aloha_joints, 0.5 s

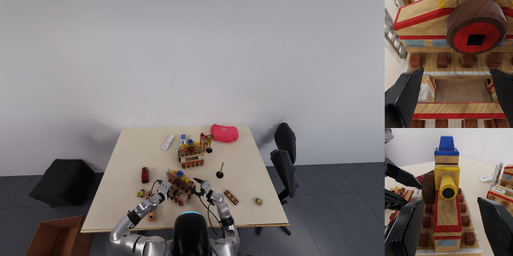R joints -29 -24 5 -23 29 35 35, 318 -5 158, 53 85 -1, 85 -53 2, 51. L joints -34 71 -22 -30 -81 37 17, 313 114 110, 74 -46 -50, -53 -85 -1, 66. Camera -61 -8 1004, 70 1 -72, 2 -100 1
[-0.587, 1.238, -0.391, -0.525, -1.419, 0.651, 0.293, 0.81, -0.513, -0.427, 0.080, -0.406, 0.500, 0.615, 0.615, 0.62]

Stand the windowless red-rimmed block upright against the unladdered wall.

[-0.560, 1.273, -0.360, -0.548, -1.447, 0.642, 0.293, 0.82, -0.485, -0.455, 0.044, -0.426, 0.528, 0.618, 0.645, 0.64]
